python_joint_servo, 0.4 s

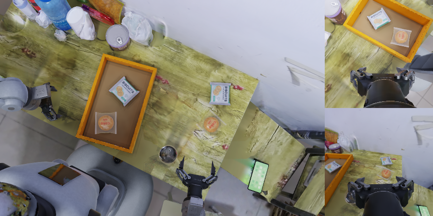R joints -120 72 72 135 20 -32 -38, 305 -346 193, 79 21 -57, 27 -96 2, 102. L joints 105 25 -32 -138 -93 38 -16, 257 237 136, 15 -15 -98, -77 -64 -2, 101. Camera 258 -224 1383, 13 7 -99, 44 -90 0
right.servo_j([-2.099, 1.257, 1.260, 2.354, 0.342, -0.558, -0.665])
right.gripper.move(0.102)
left.servo_j([1.829, 0.433, -0.557, -2.414, -1.623, 0.666, -0.274])
left.gripper.move(0.101)

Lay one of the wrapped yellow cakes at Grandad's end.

left.servo_j([2.407, 1.016, -1.148, -2.279, -2.046, 0.469, -0.526])
left.gripper.move(0.102)
